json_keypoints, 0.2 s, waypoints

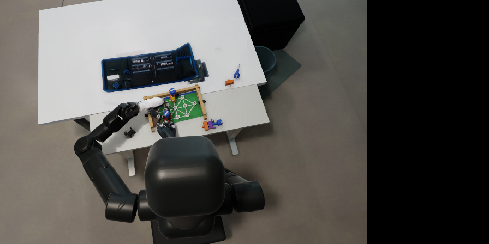R 403 69 64, 89 -4 -45, 17 95 25, 39, tips -33 83 168, -36 143 179, -33 94 115, -52 95 113, -70 99 108. L 421 60 104, -44 -62 -65, 82 -58 0, 30, tips 3 88 164, 5 141 177, 14 99 112, 32 102 111, 50 107 111. Camera 25 -5 1151, 31 -2 -95, -8 -100 -1
{"right": {"points": [296.4, 74.1, 118.0, 398.4, 41.0, 56.6, 408.6, 96.8, 71.5], "thumb": [-33.4, 82.5, 168.4], "index": [-36.3, 142.5, 179.3], "middle": [-33.1, 93.6, 115.2], "ring": [-52.0, 94.9, 112.8], "little": [-70.2, 98.6, 108.4]}, "left": {"points": [473.4, 134.5, 182.1, 441.0, 45.4, 104.4, 400.3, 74.2, 104.4], "thumb": [3.2, 88.1, 164.5], "index": [5.4, 141.3, 176.8], "middle": [13.6, 99.3, 111.5], "ring": [32.1, 102.3, 110.8], "little": [49.5, 107.1, 110.5]}}

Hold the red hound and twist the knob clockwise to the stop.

{"right": {"points": [297.1, 74.8, 119.5, 399.6, 43.6, 58.7, 409.1, 96.1, 72.9], "thumb": [-33.5, 81.9, 168.5]}, "left": {"points": [472.9, 134.9, 180.4, 427.8, 55.0, 102.5, 411.4, 66.5, 102.7], "thumb": [3.2, 88.0, 164.5], "index": [5.4, 141.1, 176.7]}}
